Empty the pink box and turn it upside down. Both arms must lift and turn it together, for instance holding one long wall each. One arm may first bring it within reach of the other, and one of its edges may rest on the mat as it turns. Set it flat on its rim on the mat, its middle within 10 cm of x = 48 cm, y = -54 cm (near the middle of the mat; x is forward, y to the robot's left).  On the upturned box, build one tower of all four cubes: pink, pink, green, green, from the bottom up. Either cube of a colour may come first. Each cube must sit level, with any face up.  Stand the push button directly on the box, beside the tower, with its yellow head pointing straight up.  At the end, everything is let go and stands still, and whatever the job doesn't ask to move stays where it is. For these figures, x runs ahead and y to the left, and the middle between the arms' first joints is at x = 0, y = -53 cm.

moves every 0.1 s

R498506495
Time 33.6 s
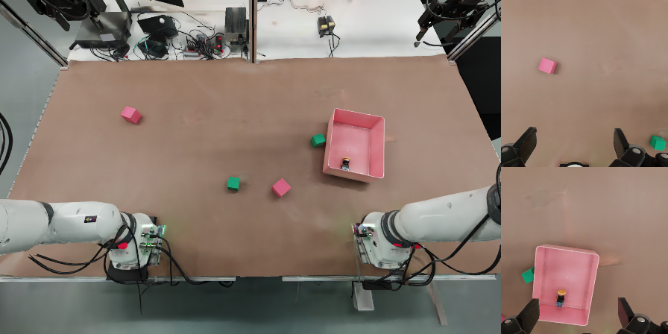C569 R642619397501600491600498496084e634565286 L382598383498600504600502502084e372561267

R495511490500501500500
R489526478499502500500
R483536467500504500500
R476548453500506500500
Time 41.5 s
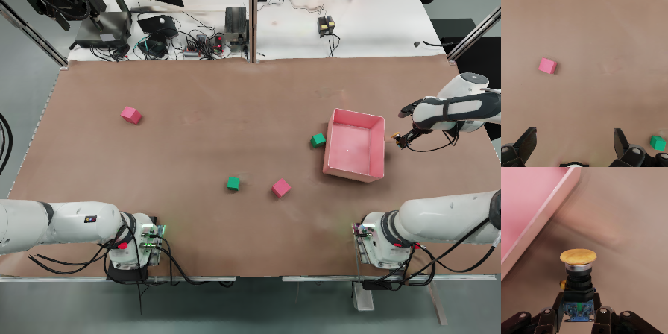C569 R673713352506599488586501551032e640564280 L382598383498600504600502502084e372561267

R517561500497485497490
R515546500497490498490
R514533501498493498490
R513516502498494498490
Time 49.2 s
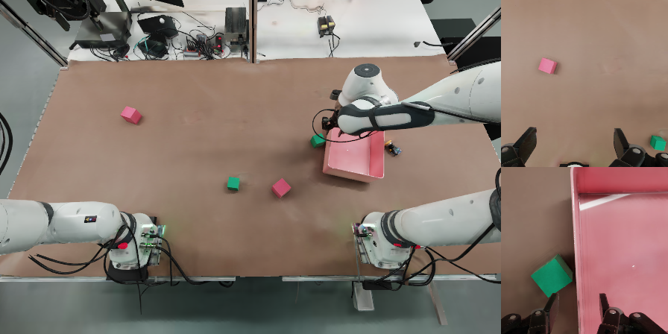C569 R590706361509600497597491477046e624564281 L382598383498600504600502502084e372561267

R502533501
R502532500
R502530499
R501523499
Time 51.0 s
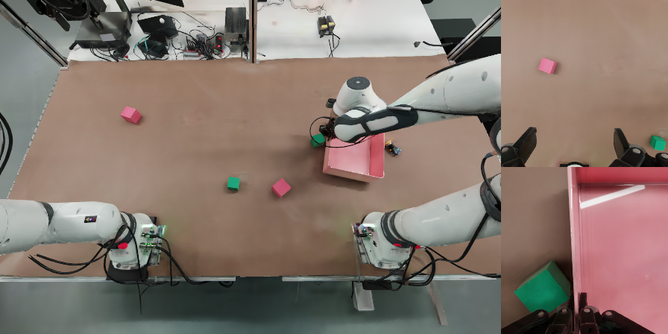C569 R591718362509600497597491479003e623568291 L382598383498600504600502502084e372561267

R500444499502483501496
R500430497502473501496
R500422495501466502496
R494427494501461502496
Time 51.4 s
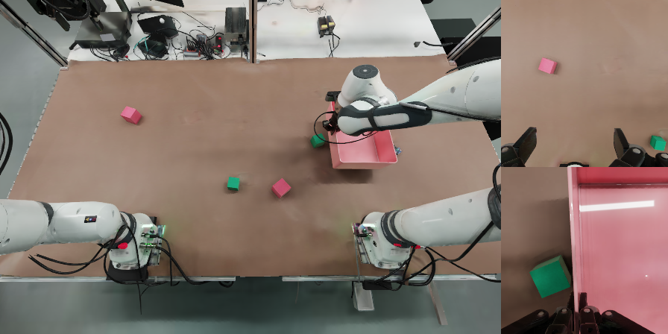C569 R591704364509600499599491505003e624564281 L382598383498600504600502502084e372561267

R489434494501458502496
R475454496501457502496
R463470498501456502496
R452487500500456502496
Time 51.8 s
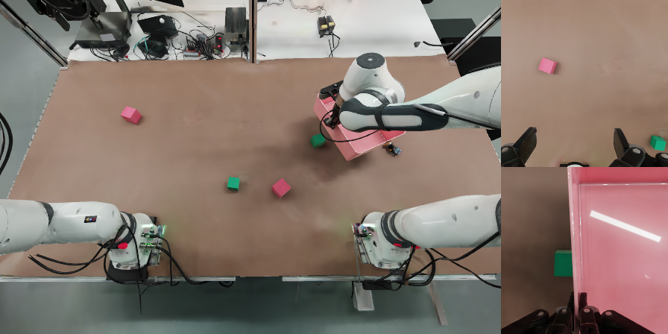C569 R585692364508600504588491546003e625562273 L382598383498600504600502502084e372561267

R445497503500456502496
R440503508500456502496
R438507514500455502496
R438509518501455502496
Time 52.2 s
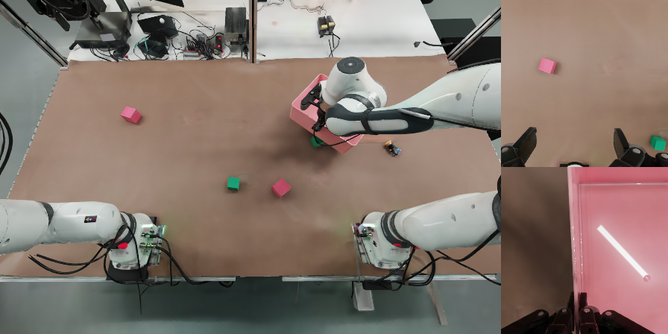C569 R569694363506600505560493580003e622564277 L382598383498600504600502502084e372561267

R438510520501455502496
R437509520502455502496
R436508520502455502496
R435506519502455502496
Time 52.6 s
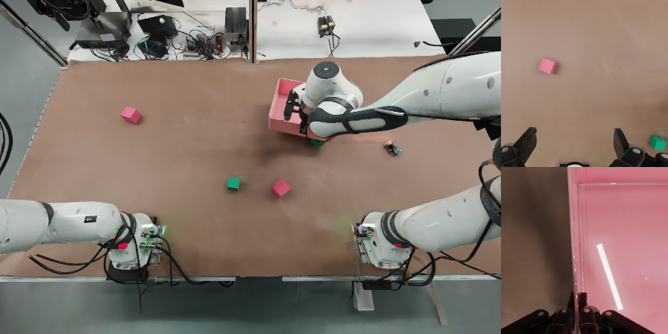C569 R554699366504600505525494597003e617567287 L382598383498600504600502502084e372561267

R435505519502455503496
R434504519502455503496
R434504520502455503496
R436505519502457503496
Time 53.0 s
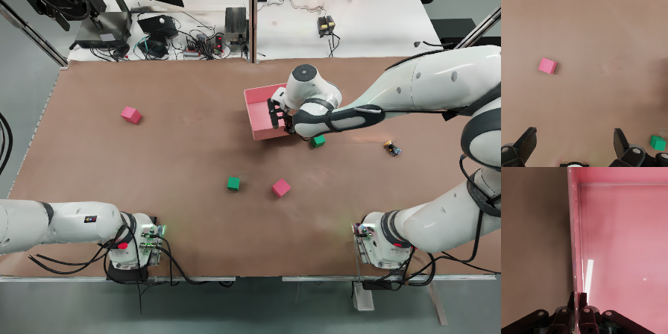C569 R535704369500600506475494597003e610574298 L382598383498600504600502502084e372561267

R438506518502458503496
R449510516501466503496
R458512514501473503496
R472513512501483503496
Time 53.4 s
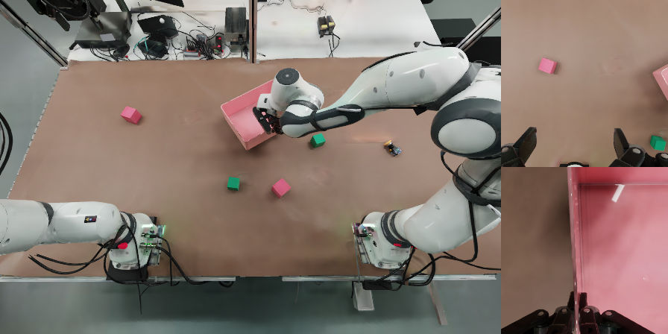C569 R522711371498600505446495584003e605582306 L382598383498600504600502502084e372561267

R481512511501490503496
R487507509502494503496
R488503509503496503496
R489498509503497504496
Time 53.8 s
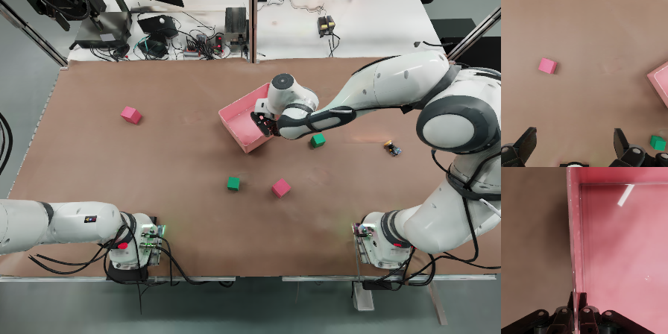C569 R521717371498600504442496581003e603586310 L382598383498600504600502502084e372561267

R489497508503497504496
R490498506502498504496
R490498506502498503496
R491497506502498503496
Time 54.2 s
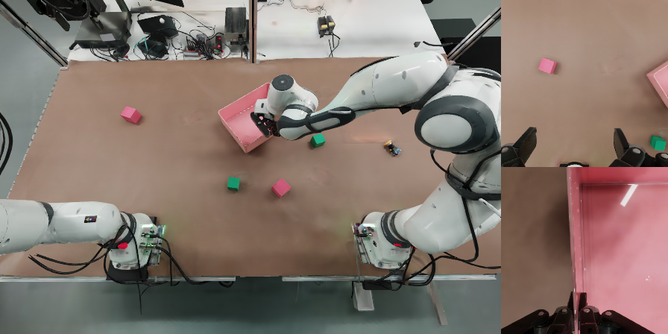C569 R520718372498600504441495581003e603587310 L382598383498600504600502502084e372561267

R491497506502498503496
R491496506502498503496
R491496506502498503496
R491496505501499504496
R490496505501499504496
R490496505501499504496
R491496505501499504496
R491495505501499503496
R491495505501499503496
R491495505501499503496
R491495505501499503496
R491495505501499503496
R491496505501499503496
R493496504501499503496
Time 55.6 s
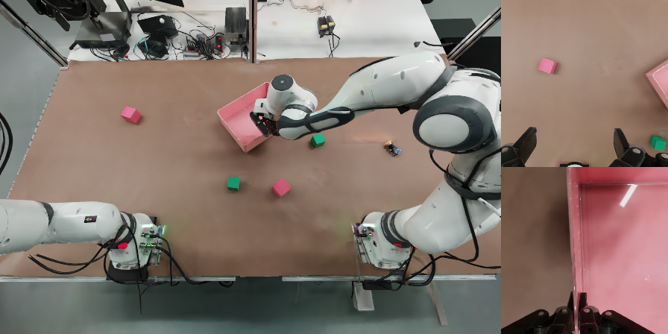C569 R519718373497600505441494581003e602587311 L382598383498600504600502502084e372561267

R495496502
R497495501
R497495500
R498495500
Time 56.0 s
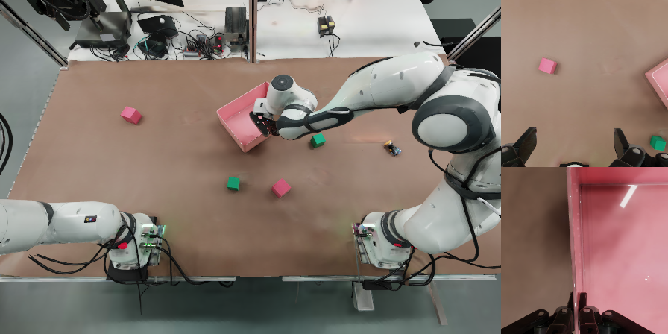C569 R518718373496600505441493581003e602588311 L382598383498600504600502502084e372561267

R498495500
R499495500
R499495500
R499495500
R499495500
R499495500
R499495500
R500495499
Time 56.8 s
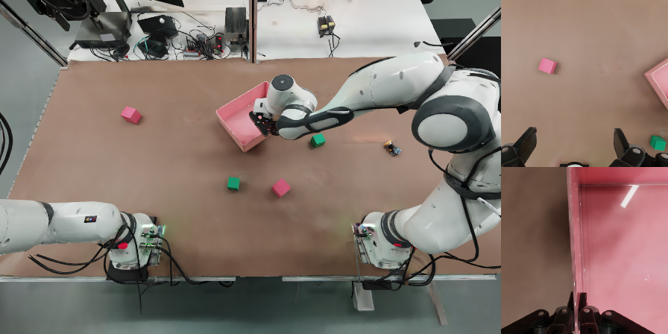C569 R518718373495600506440493580003e602588311 L382598383498600504600502502084e372561267

R500496499
R501496499
R501496499
R501498499500500500535 L504506501501504499500
R501499499500500500535 L508512502502508499500
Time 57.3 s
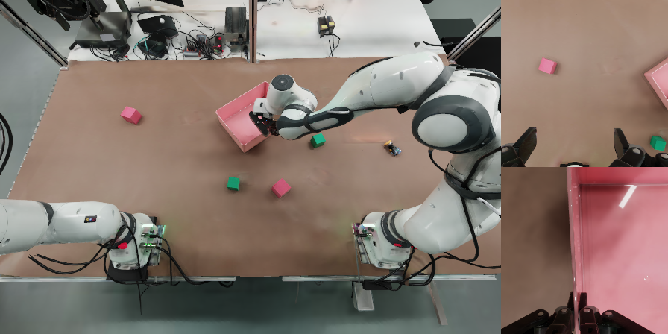C569 R517718374495600506440492580010e602588311 L382598383498600505600502501084e373561267

R502500499500500500534 L518528505506517498494
R505502496499500499521 L527542505508525496494
R507499494499500498508 L537557502510533495490
R508495493 L541565498512537494500
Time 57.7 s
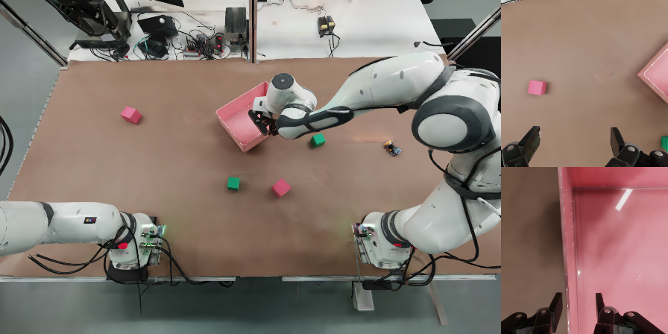C569 R516717375493600507441490580038e602587311 L390610389503599512597500477076e373561264

R510483493 L542568495513540493492
R513472493498501499500 L541568493514541493500
R525460496495506501510 L540567493513541492495
R536452498492510504510 L539565495513541492500
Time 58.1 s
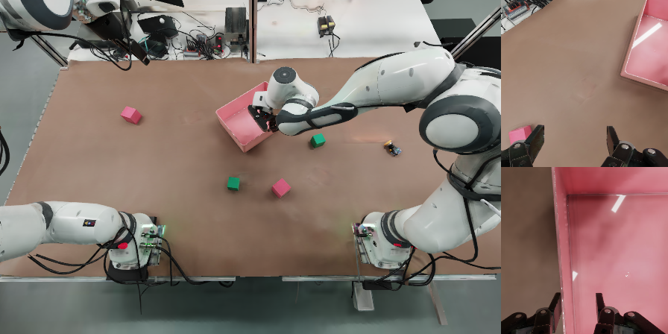C569 R515709377490599507443488581043e605584309 L404631392516596521579500438070e372561260

R553448505489517508521 L540564497511540490500
R567449509487522511512 L540564499510540488500
R576451511485526513520 L541564503507540486500
R579454511485528515509 L542566508506540486500
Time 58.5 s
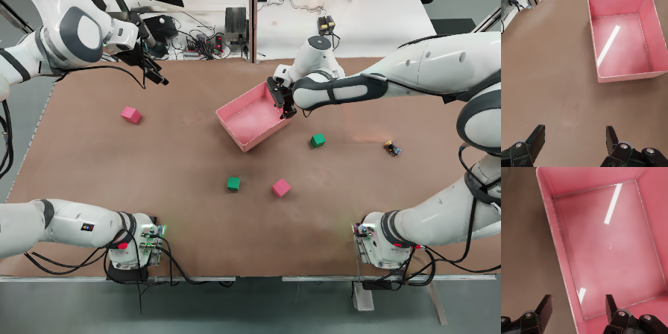C569 R530692386476597501463490593064e617576304 L416650391537591518546499411069e372561264

R577455510486528517512 L543568513505540486507
R573455509487528518500 L544568516505540486507
R569457508489527519507 L544569518505538484508
R566458508490527520500 L543568518504536482500
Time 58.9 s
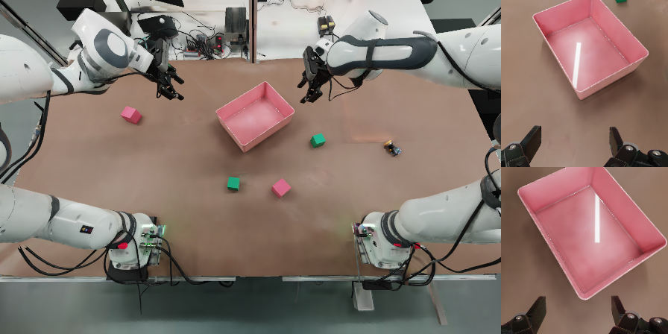C569 R551676396455589501493495600074e626570296 L429671392554584503506500400076e375565282

R555474504492523521505 L539571516502528477500
R545490501494520522500 L534574515500521473500
R527522495496514523500 L526579513498512468500
R514548490497509524500 L522582512496506465500
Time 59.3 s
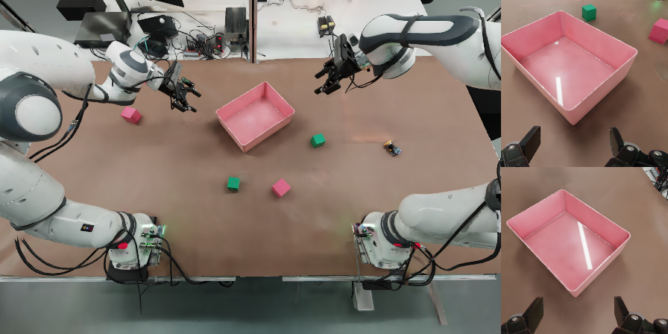C569 R563672401436576509513499599077e630568292 L438694393573567489484501401077e378577305

R502572489499505524500 L522577511495502466500
R494587491500502524500 L524570511495500468500
R488594494501501525500 L529553512496499473500
R485594497501501526500 L534539512498499478500
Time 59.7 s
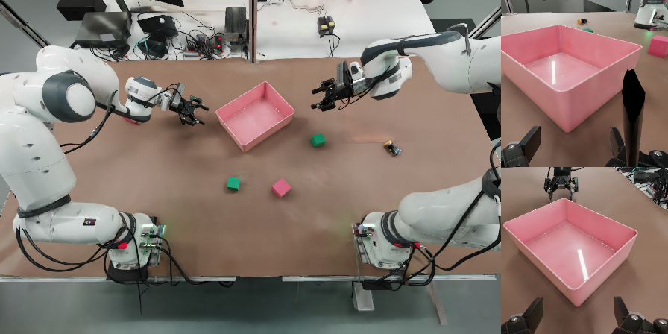C569 R563694398420559512514499599077e636575305 L444717393589543484483499401077e375596325

R481584501501502526500 L532523512499499484500
R477571505501502525500 L529512511500499488500
R471551507501502522500 L519501509500499492500
R467535508501502519500 L511496508501499494500
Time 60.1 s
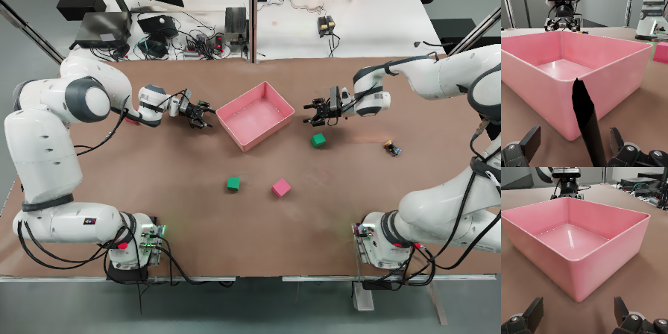C569 R559717397410542512514500599077e645592323 L451723395593534483482499402077e374607331

R469521507500502515500 L505493506501498496500
R471511505500502512500 L502493505501498497500
R479503503500502509500 L502494503501498497500
R485499501499502506500 L502494502501498497500
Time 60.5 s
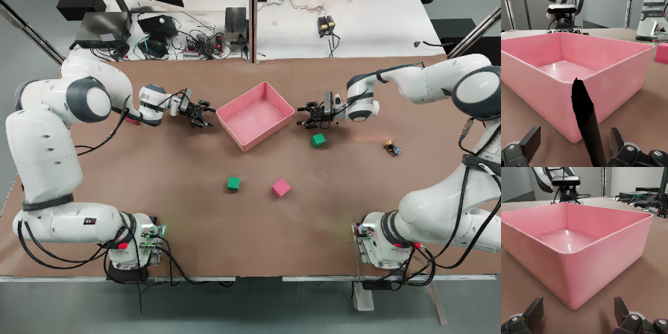C569 R553723399407534513514499599077e647602330 L452723395593533483482500402077e375607332

R490496499499502505500 L502494502500498497500
R492496498498502504500 L502495502500498497500
R492496497498501504500 L502495502500498497500
R492497496498501504500 L502495502500498497500
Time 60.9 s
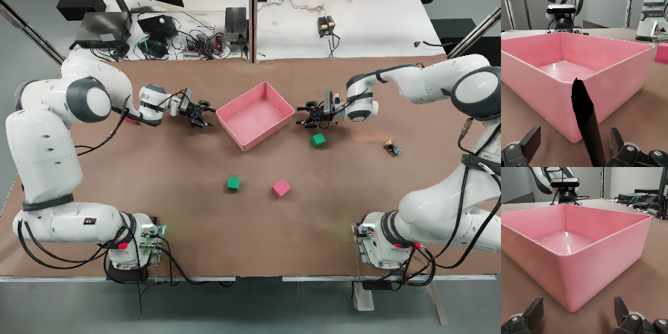C569 R552722400407533514514499599077e647603330 L452723395593533483482500402077e375607332

R492497495498501504500 L502495502500498497500
R493498495498501503500 L502495502500498497500
R493498495498501503500 L501495501501499497500
R493498495498501503500 L500497500
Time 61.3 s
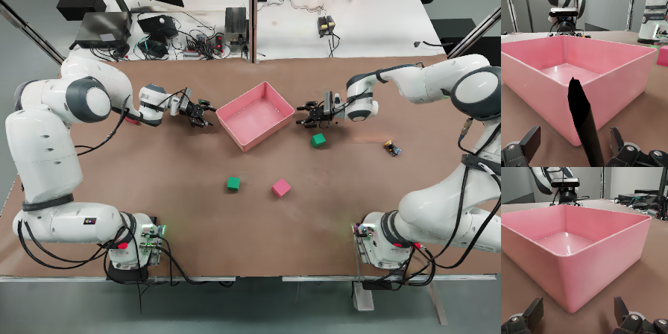C569 R552722400407533514514499599077e647603330 L452722396594531484484500401077e374607332

R493498495498501503500
R493498495498501503500
R494499495498501503500
R496500495
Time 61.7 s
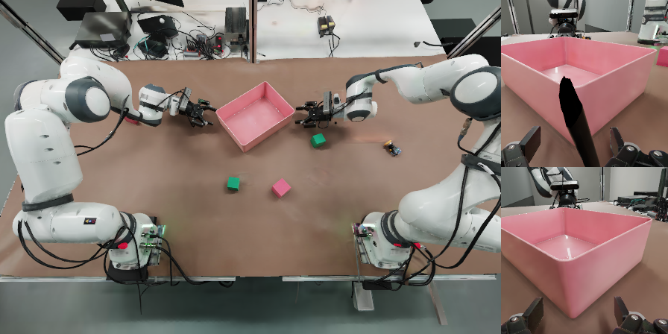C569 R551721399406531514515500599077e647603330 L452721396594531485484501401077e374607332

R498501496
R500501497
R500500497
R501500497
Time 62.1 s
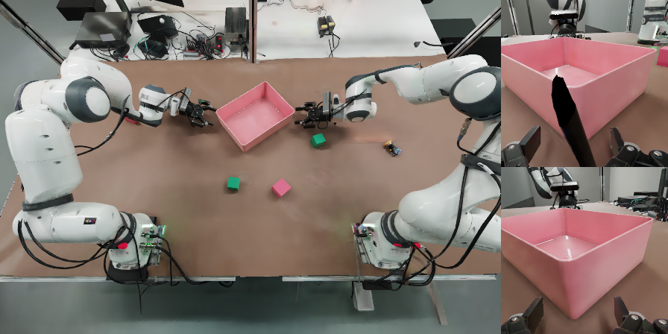C569 R550722399406531514515501599077e647603330 L452722396594530485484501401077e374608332

R501500497
R501500497
R501500497
R501500497
R501500498
R501500498
